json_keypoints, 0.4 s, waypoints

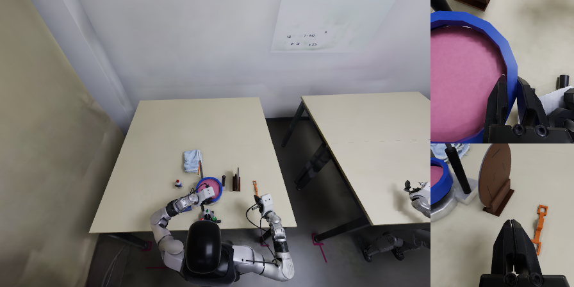R 288 -249 133, 87 35 -36, 37 -93 -2, 0. L 286 -6 91, 22 -64 -73, -96 -26 -6, 12. Camera -65 -41 1072, 62 1 -79, 0 -100 -2
{"right": {"points": [183.9, -291.0, 175.7, 284.2, -239.6, 133.2, 291.5, -258.2, 132.8]}, "left": {"points": [259.5, 71.1, 178.9, 270.3, -10.2, 89.8, 300.9, -2.0, 91.7]}}

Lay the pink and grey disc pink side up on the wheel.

{"left": {"points": [259.3, 71.8, 164.4, 275.2, -7.7, 75.3, 294.4, -2.5, 76.4]}}
